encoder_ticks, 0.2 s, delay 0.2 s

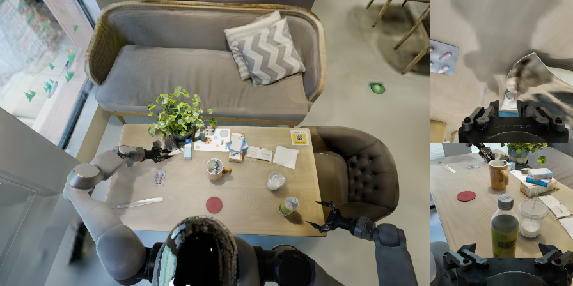R joints -145 30 81 93 43 21 -68, 220 -442 184, 41 70 -58, 87 -50 1, 99. L joints -2 -42 100 -52 102 26 -40, 560 265 16, 32 -70 -64, 91 42 0, 29. Camera 12 -33 1296, 44 3 -90, 3 -100 -2
403,2392,2967,3102,2534,2287,1269,99,2025,1574,3191,1455,3204,2345,1590,29

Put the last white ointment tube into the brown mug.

403,2392,2967,3102,2534,2287,1269,100,2050,1568,3164,1474,3214,2347,1587,29
